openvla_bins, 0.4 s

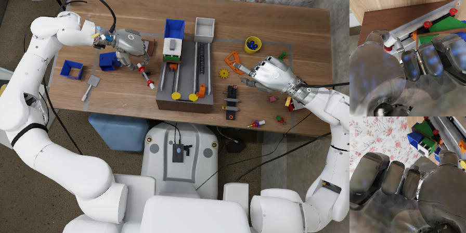R 233 -154 740, -32 -39 86, 56 66 51, 51, tips -67 -131 238, -64 -195 239, -29 -143 139, -8 -144 134, 11 -149 126. L -140 -201 858, 2 33 94, 85 -50 16, 12, tips -59 156 217, -60 178 219, -33 153 124, -12 156 120, 8 161 112. Camera 1037, 0 -20 -98

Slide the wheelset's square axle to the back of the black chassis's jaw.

107 133 118 147 123 109 119 129 126 128 129 131 128 128 128 128 128 128 128 128 128 128 150 120 99 124 138 129 0 128 128 128 128 128 128 128 128 128 128 128 128 128 128 128
